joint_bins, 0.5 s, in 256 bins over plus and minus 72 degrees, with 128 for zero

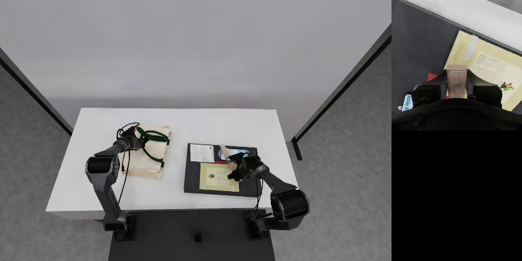R joints 9 88 -40 4 45 -9, 226 -235 140, 5 4 -100, -32 95 2, 24. L joints -1 114 -63 -7 18 -19, 432 293 98, 41 -8 -91, -37 90 -24, 12. Camera -120 10 1145, 53 -3 -85, -1 -100 3

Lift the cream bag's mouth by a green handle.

97 123 132 124 133 123 0 105 106 129 152 151 92 0
